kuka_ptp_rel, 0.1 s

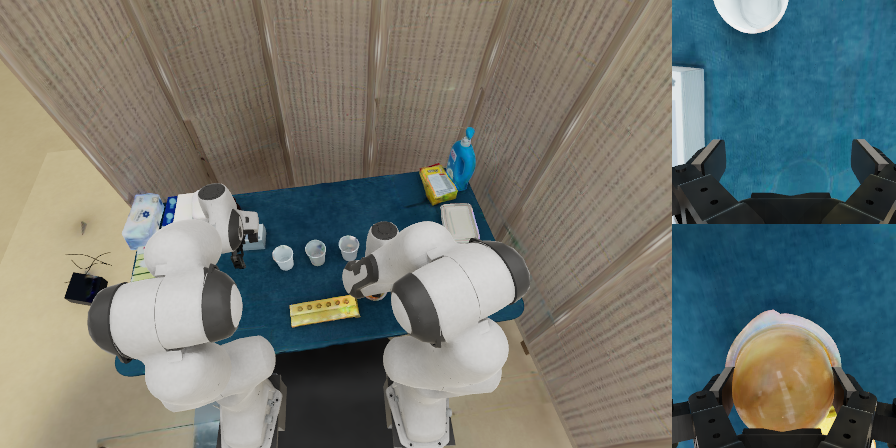R joints -8 -7 28 -167 10 160 61, 325 -151 79, 0 0 -100, -99 10 0, 62. L joints 18 -12 -14 -153 -5 141 46, 407 288 169, 0 0 -100, -99 -12 0, 85. Camera -197 -31 1209, 56 0 -83, -3 -100 -3

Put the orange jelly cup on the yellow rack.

R: PTP_REL {A1 1.57, A2 0.44, A3 2.11, A4 0.77, A5 -0.44, A6 -0.27, A7 2.24}
R: GRIP(22.5)
L: PTP_REL {A1 0.69, A2 -0.24, A3 1.14, A4 -0.04, A5 0.34, A6 -0.21, A7 1.49}
